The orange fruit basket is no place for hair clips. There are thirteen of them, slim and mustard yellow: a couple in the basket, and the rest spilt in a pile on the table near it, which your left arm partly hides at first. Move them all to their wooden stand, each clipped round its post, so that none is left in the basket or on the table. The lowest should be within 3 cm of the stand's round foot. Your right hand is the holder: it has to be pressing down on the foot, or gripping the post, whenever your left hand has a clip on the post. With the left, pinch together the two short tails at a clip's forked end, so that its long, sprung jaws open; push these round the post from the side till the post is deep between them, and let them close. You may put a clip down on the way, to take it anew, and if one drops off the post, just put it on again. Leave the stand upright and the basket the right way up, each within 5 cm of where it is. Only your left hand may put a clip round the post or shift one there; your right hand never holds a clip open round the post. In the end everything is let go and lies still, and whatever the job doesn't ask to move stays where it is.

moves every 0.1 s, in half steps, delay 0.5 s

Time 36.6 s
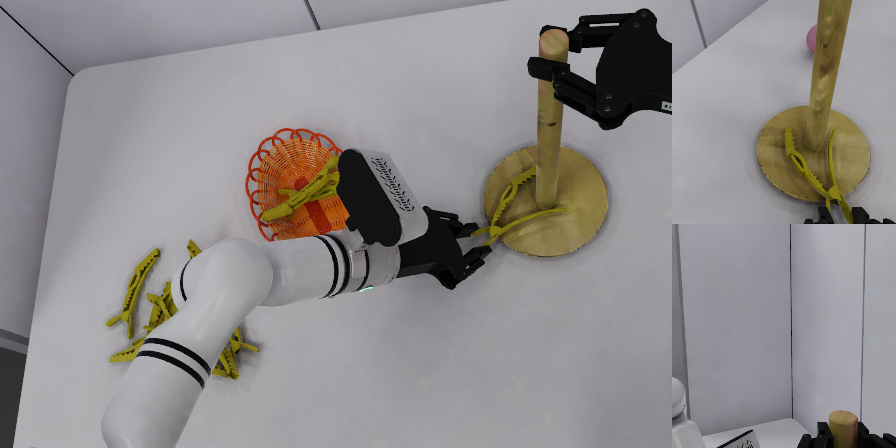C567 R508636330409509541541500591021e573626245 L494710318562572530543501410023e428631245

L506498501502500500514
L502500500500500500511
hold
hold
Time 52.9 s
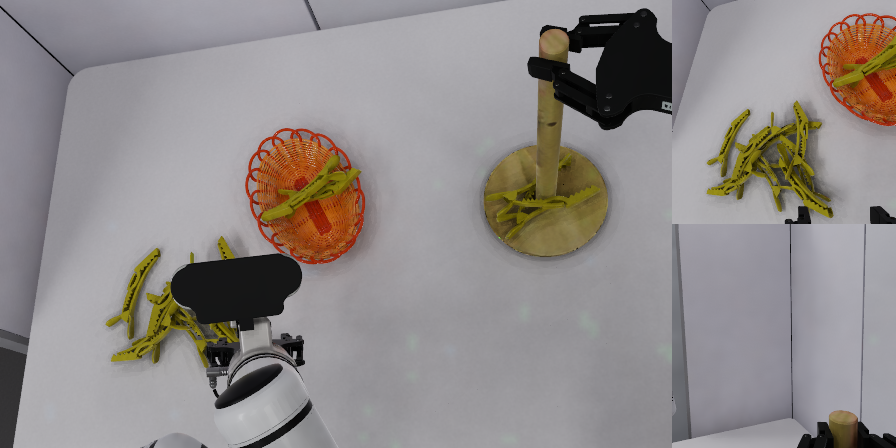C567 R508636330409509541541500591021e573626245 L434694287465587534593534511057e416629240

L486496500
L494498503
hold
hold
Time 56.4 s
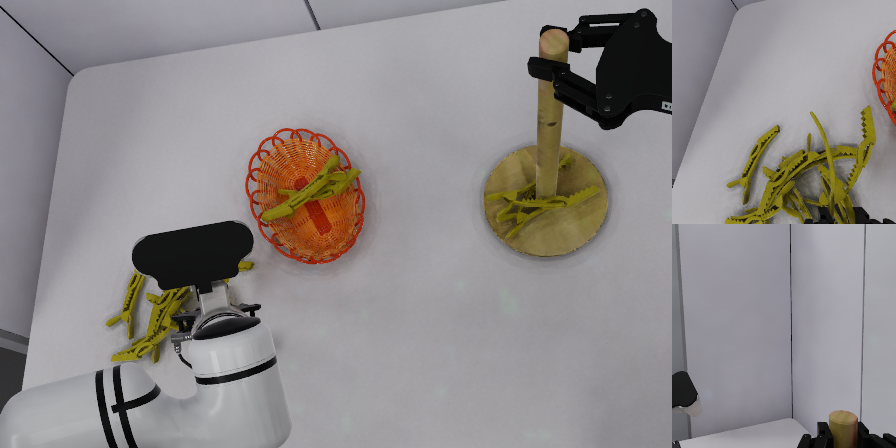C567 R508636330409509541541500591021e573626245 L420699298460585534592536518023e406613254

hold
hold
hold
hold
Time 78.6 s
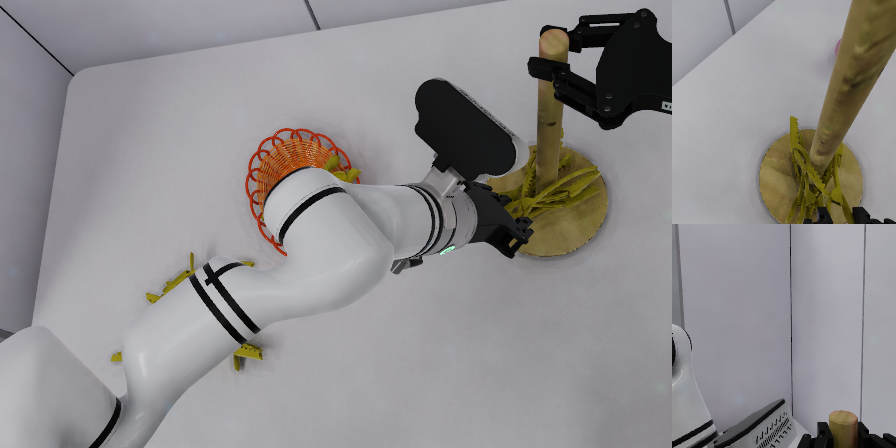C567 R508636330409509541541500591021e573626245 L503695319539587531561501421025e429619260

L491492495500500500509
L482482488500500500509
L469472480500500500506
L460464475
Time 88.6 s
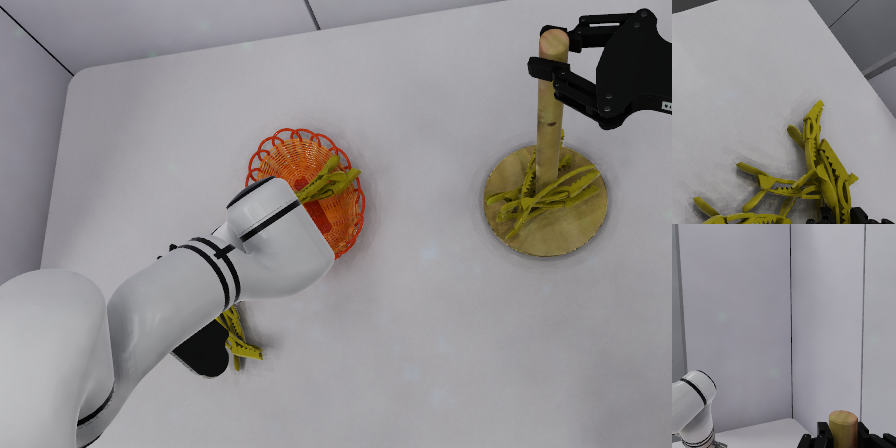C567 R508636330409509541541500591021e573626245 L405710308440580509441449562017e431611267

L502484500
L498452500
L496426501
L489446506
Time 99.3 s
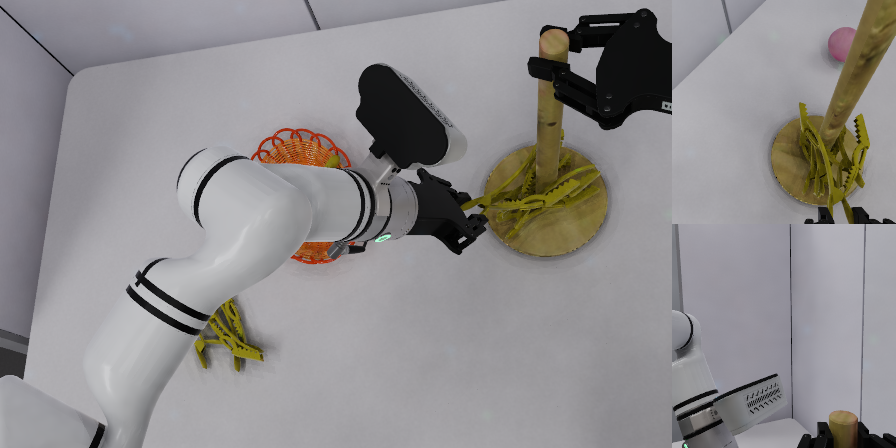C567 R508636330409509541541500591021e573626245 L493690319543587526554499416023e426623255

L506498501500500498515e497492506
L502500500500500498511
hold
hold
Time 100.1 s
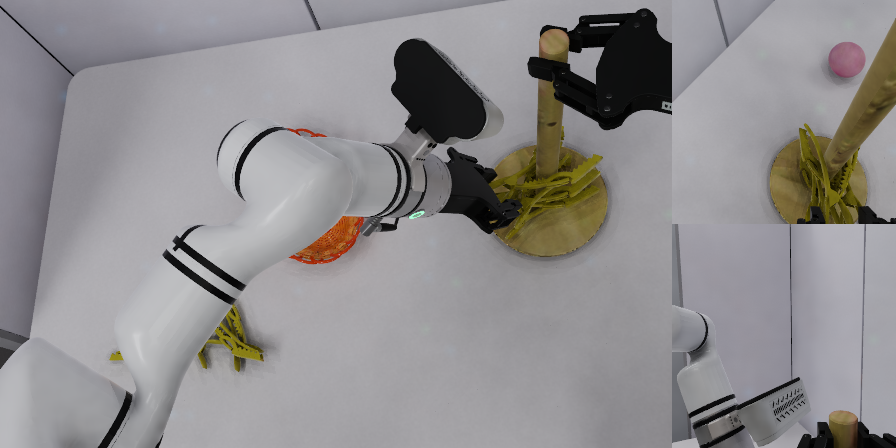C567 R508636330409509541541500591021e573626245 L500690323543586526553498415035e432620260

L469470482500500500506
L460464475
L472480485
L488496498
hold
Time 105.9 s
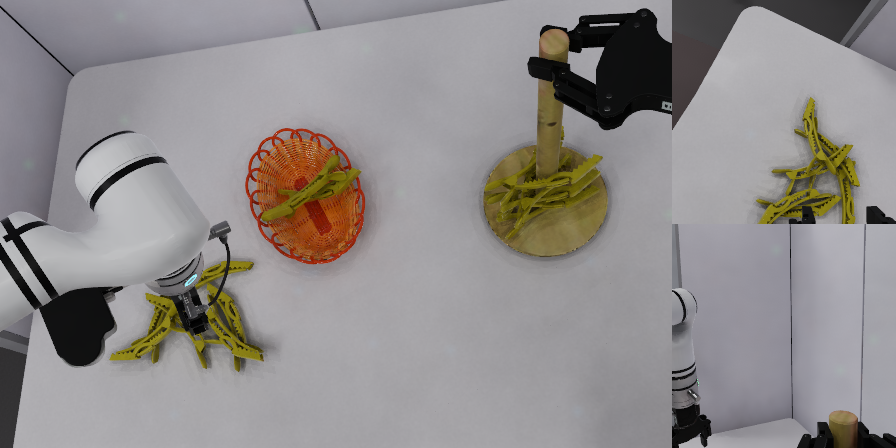C567 R508636330409509541541500591021e573626245 L417689299470595505463483591050e403593263

L467550492
L471548494498500498500
L475546495
L486538498
L492530499
L494524501
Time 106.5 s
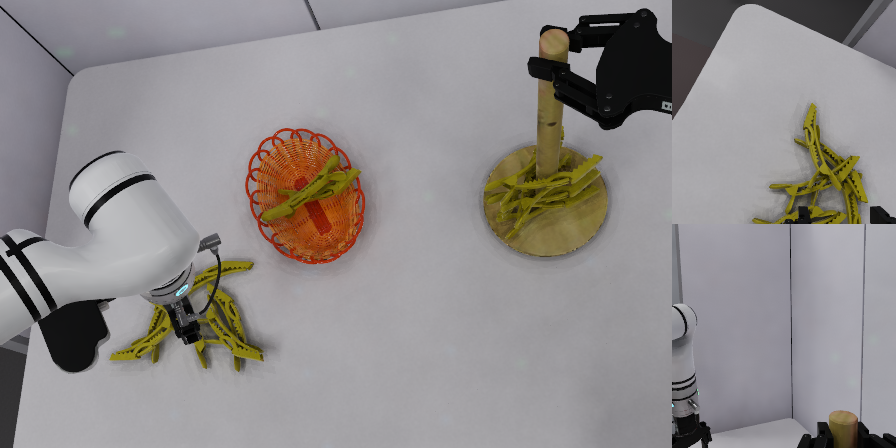C567 R508636330409509541541500591021e573626245 L412697299470595505464484592056e402596261

L494522499
L496518499
L498514500
L498508500500502500460
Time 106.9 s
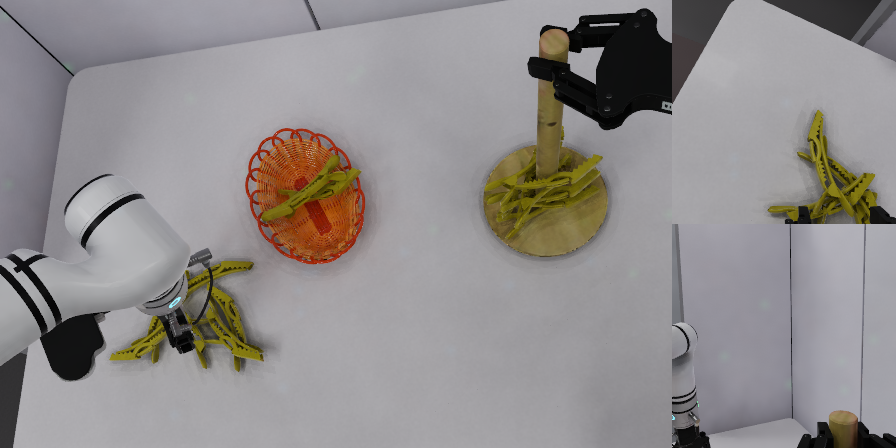C567 R508636330409509541541500591021e573626245 L407705298470595504464485592056e402600259

L498504498500502500460
L498502498500500500466
L500502500500500500485
L500500500500500500488
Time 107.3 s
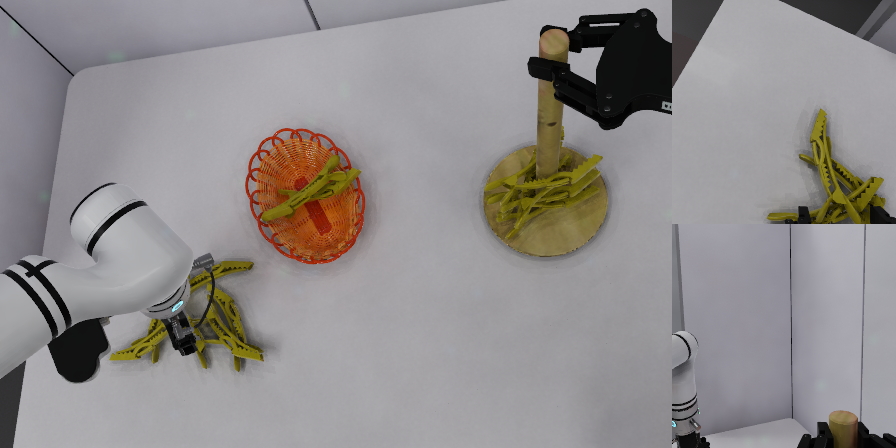C567 R508636330409509541541500591021e573626245 L406709298471595504464485592056e403602259

L498500500500500500488
L498492500500500500488
L500484500
L500456500
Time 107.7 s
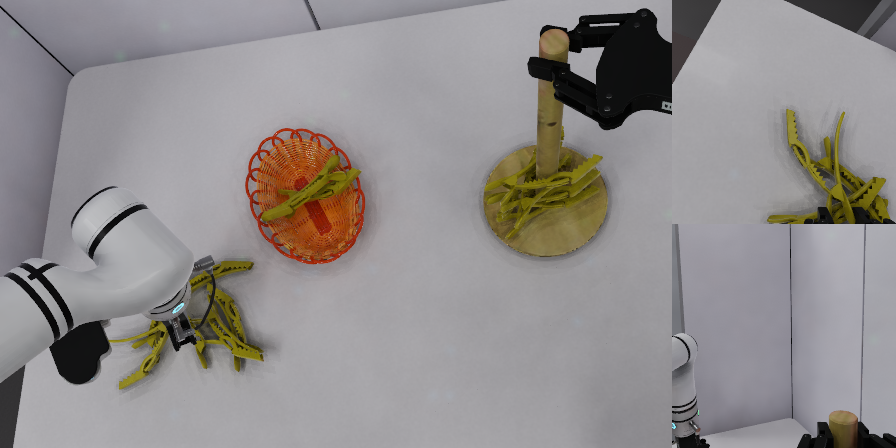C567 R508636330409509541541500591021e573626245 L406710298471596504464485592023e403603258

L500430500
L497450504
L494484503
Le499508496
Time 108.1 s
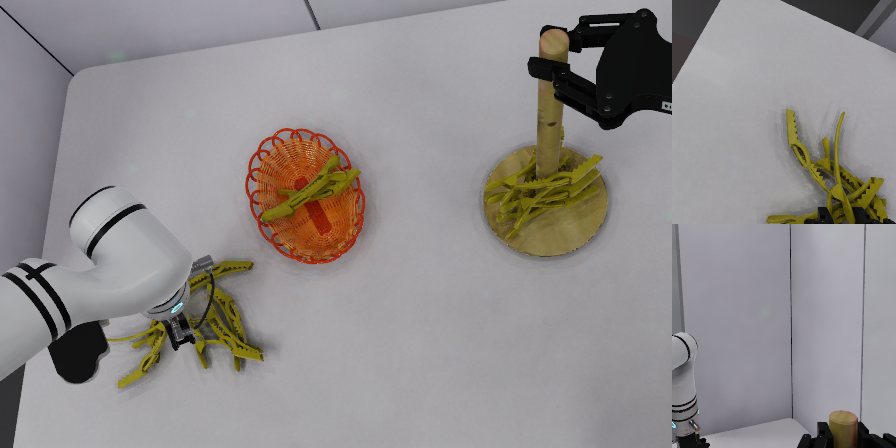C567 R508636330409509541541500591021e573626245 L406709298471596504464485592023e402602258

hold
hold
hold
hold
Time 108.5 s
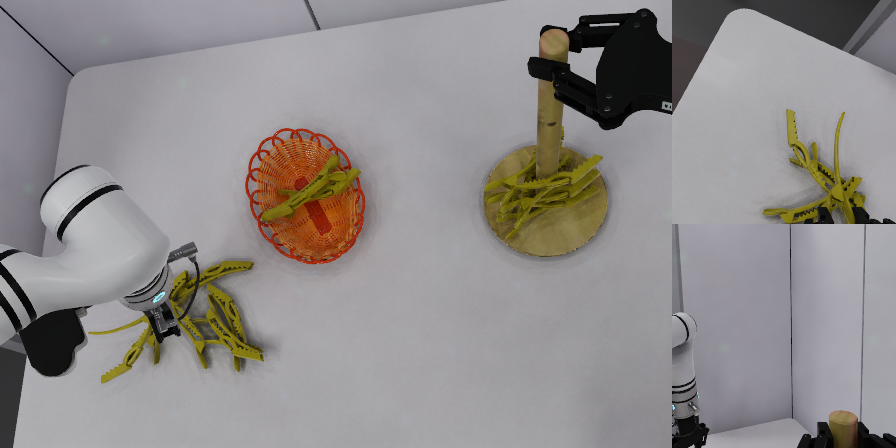C567 R508636330409509541541500591021e573626245 L406700299471595504464485592023e399597259

hold
L523496503505486493490
L545492506510474487490
L557490507512470482490
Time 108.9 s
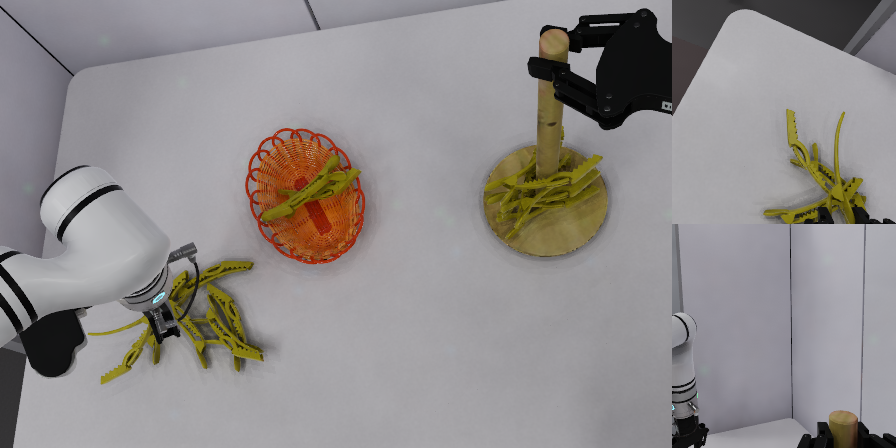C567 R508636330409509541541500591021e573626245 L406700298471595504464485592023e399598258

L555490505512468482490
L553492505510468483490
L553492503508470481490
L555490503508470481490
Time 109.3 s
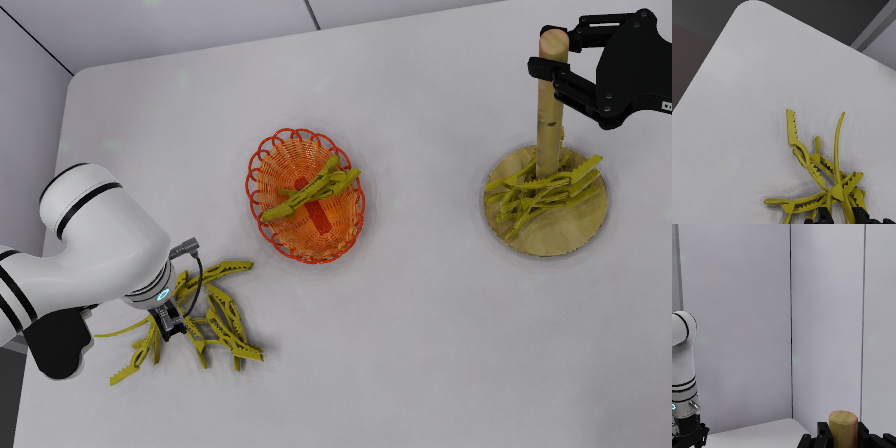C567 R508636330409509541541500591021e573626245 L409699299474596505457483589023e399598258

L555490505508468481490
L533496504508440485490
L508500499507412489490
L498502496505408491490e510540483
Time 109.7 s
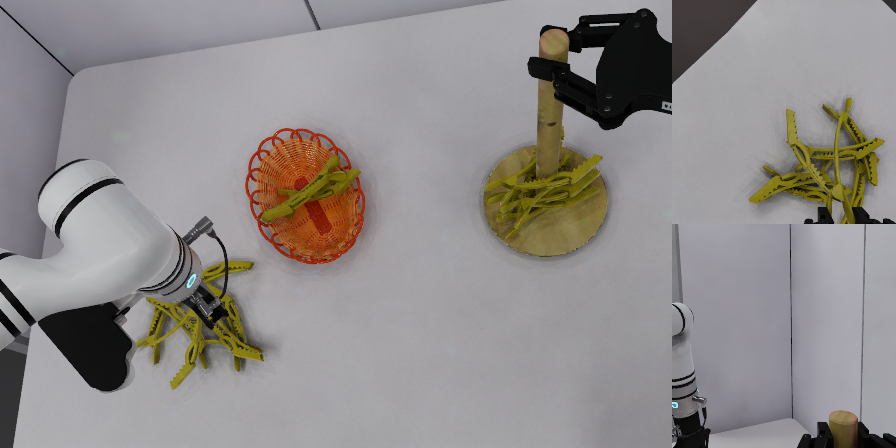C567 R508636330409509541541500591021e573626245 L421697301485599508435484574023e399599257

L500502498505408489490e512542480
L501506494505406489490
L499506494505406491490
L499504496505408491490
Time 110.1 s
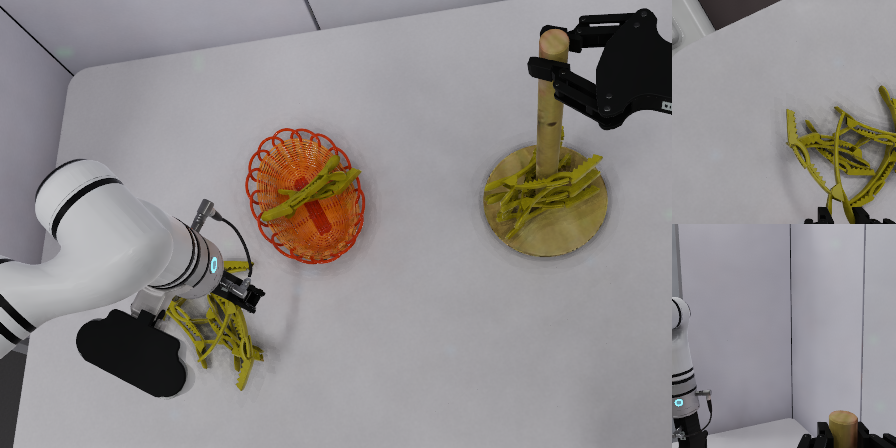C567 R508636330409509541541500591021e573626245 L429695302494599511409490541023e399602255

L502502498507408489490
L500502498507408489490
L499504496505406489490
L524498499504434485490e527534488
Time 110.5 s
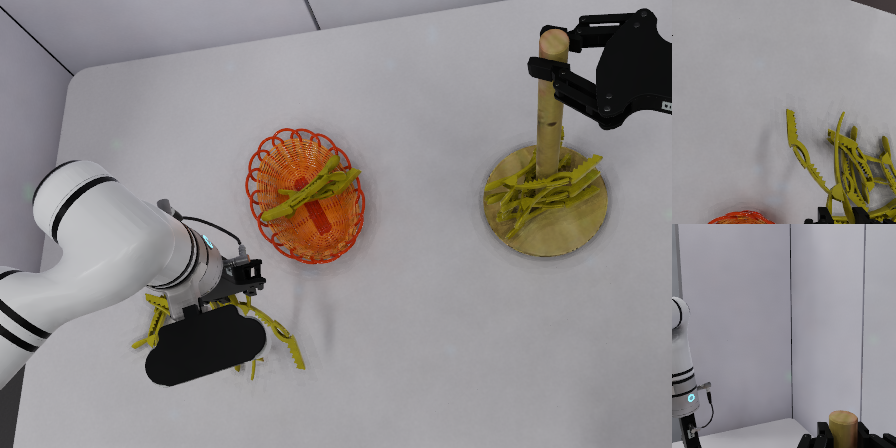C567 R508636330409509541541500591021e573626245 L429695302493599511405497469023e401609252

L549494502504462483490e527530490
L559494500504468481490
L557492503503470479490
L555492503501468480490
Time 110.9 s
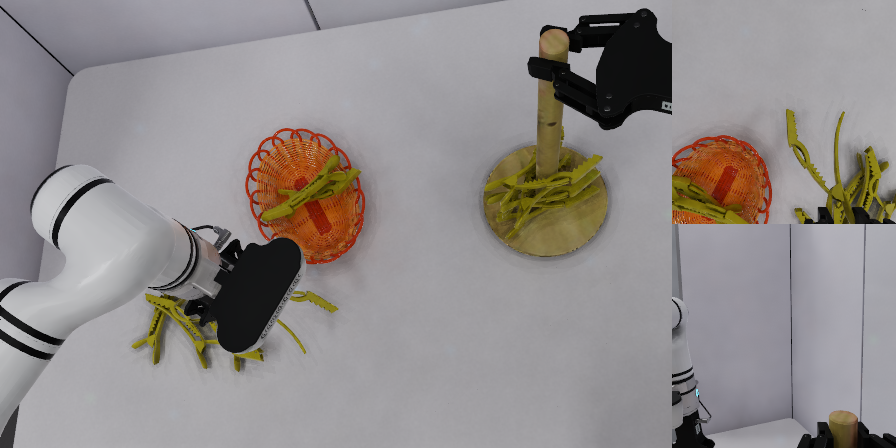C567 R508636330409509541541500591021e573626245 L429695302494599511450507414023e404615250

L555492503499468480490
L557490505499470480490
L557490507499468480490
L557490505499468478490
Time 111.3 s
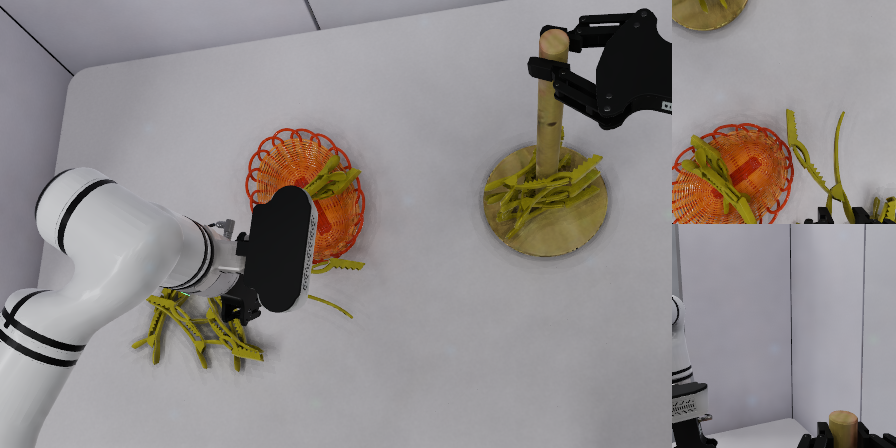C567 R508636330409509541541500591021e573626245 L438693303503599514482514403023e408620248

L557490505499470478490
L557492505497470478490
L557490507495470478490
L558490509493470479490
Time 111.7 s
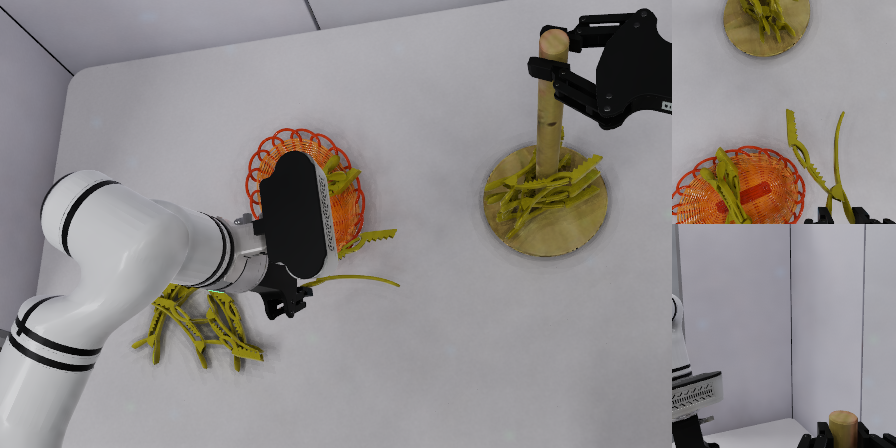C567 R508636330409509541541500591021e573626245 L450691304514598516509514401023e412624247

L558490509495472478490
L558492509496482484490
L556492509497490490490
L558490513499496496490
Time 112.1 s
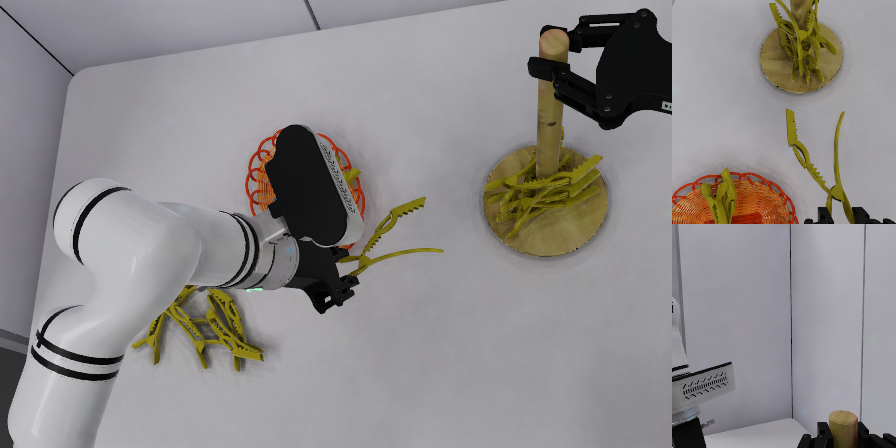C567 R508636330409509541541500591021e573626245 L461689305525595519534509406023e418627245

L556492513
L557494517e516482532
L555494519e515478534
L552494532
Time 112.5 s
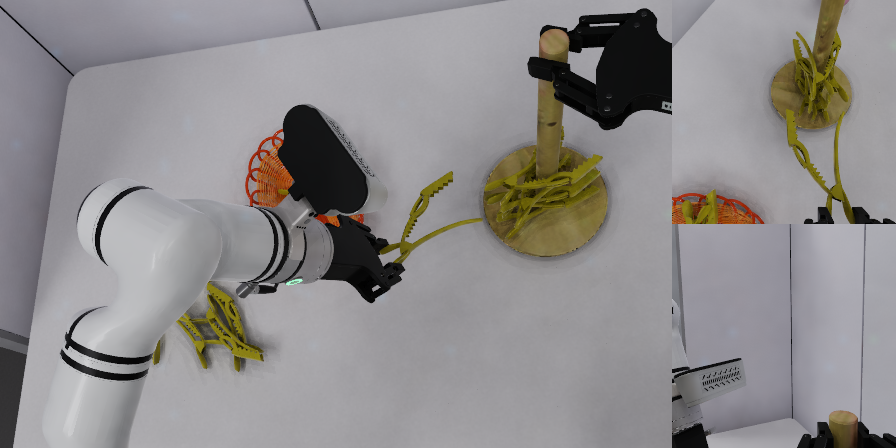C567 R508636330409509541541500591021e573626245 L473687306534592520550500414023e424629246

L557498537
L557498533
L550496528e524470533
L537498521e514472528
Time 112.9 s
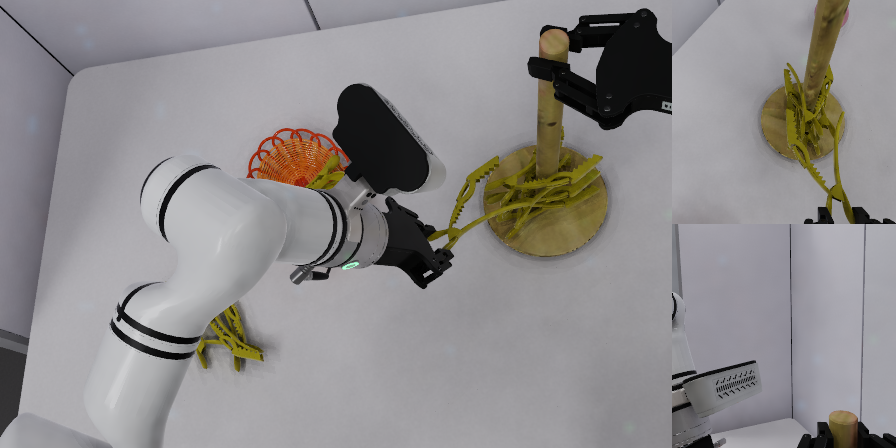C567 R508636330409509541541500591021e573626245 L485686309535592520551499414023e429627251

L525496521
L516498516
L515498510
L511498505500498500514
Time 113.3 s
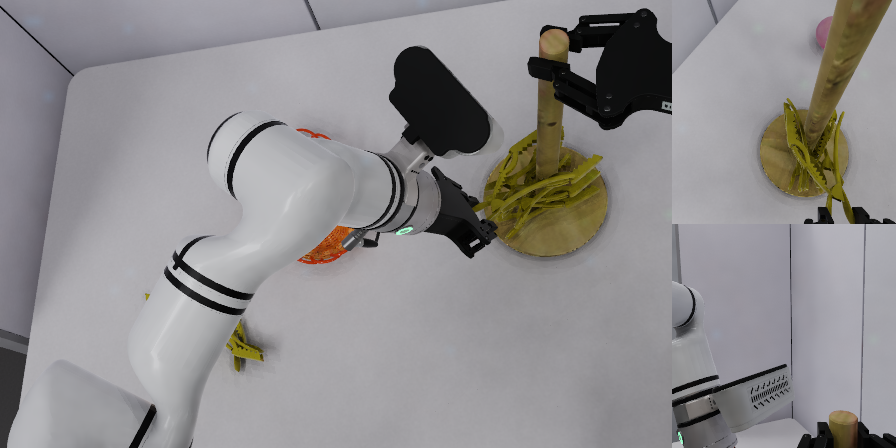C567 R508636330409509541541500591021e573626245 L496686315535592520551499414023e436623258

L504500501500498500514e495492507
L500500500500500500510e491494505
L497498504
L499498504
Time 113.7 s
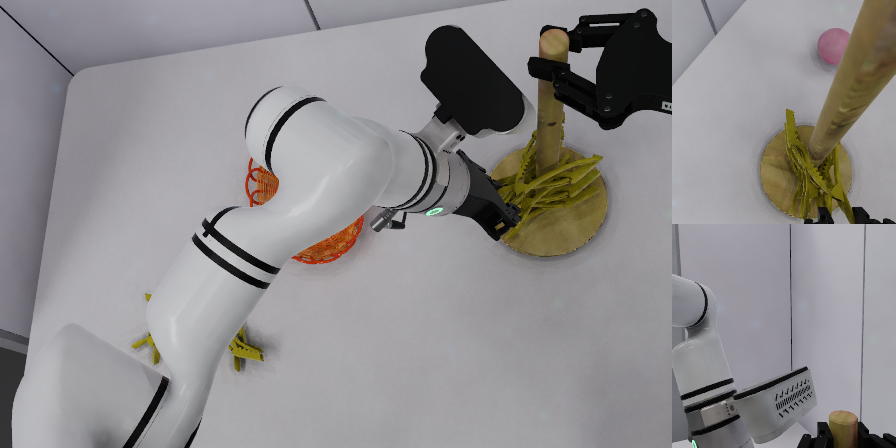C567 R508636330409509541541500591021e573626245 L501685319534592520551500414023e439619262

hold
hold
L489492495500500500510
L483482490500500500510
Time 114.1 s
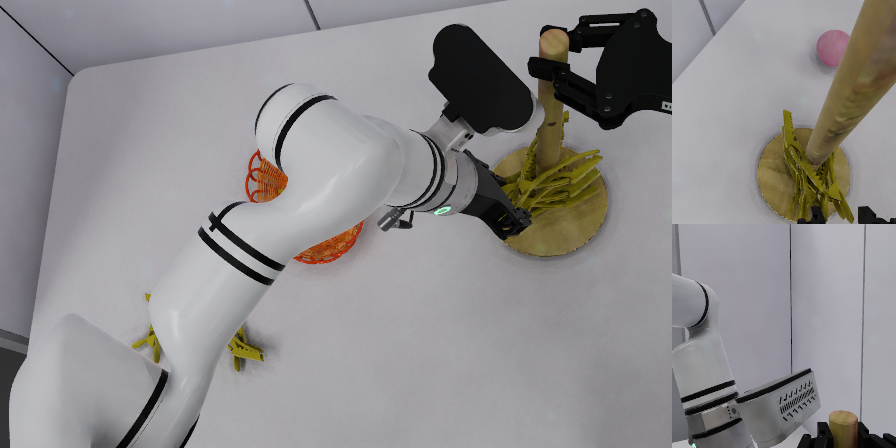C567 R508636330409509541541500591021e573626245 L502686319534592520551500414035e439618263

L470470484500500500506
L461460479
L472476487
L488496498e484494504
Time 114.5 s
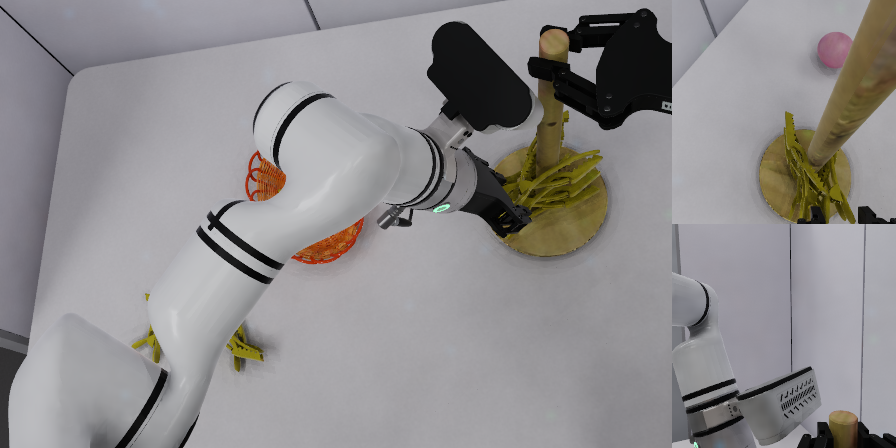C567 R508636330409509541541500591021e573626245 L502685319535592521551500414037e438618263

Le493494505
hold
hold
hold
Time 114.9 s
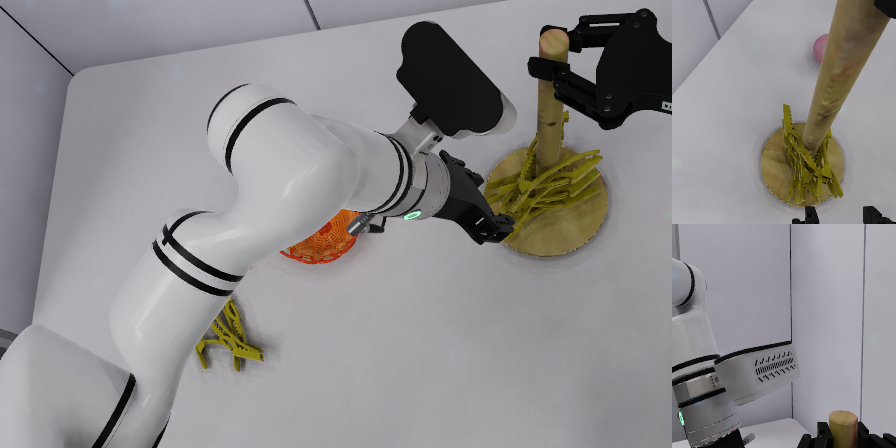C567 R508636330409509541541500591021e573626245 L496678316535591521551500414044e433618262

hold
hold
L477506491494486503482
L453512482490472503482
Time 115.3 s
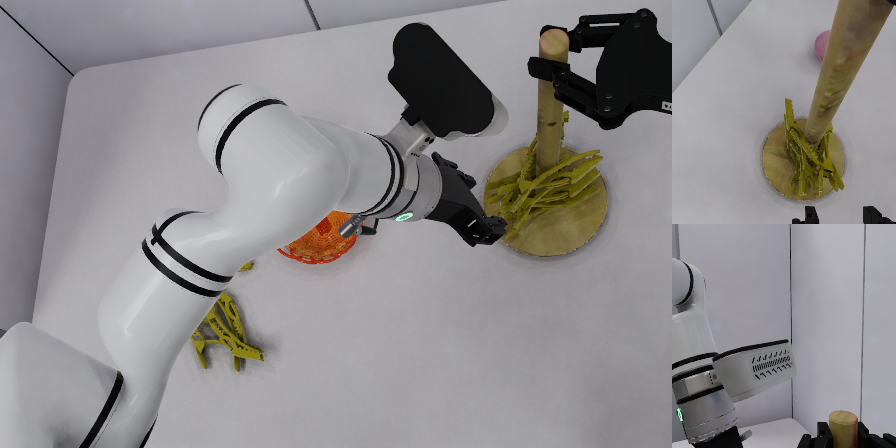C567 R508636330409509541541500591021e573626245 L495679315534592521551500414044e431618262

L437518478491468505489
L437518478491468507500
L439516480491468507500
L439516480493468505500
L439516478493466505500
L437518478493466505500
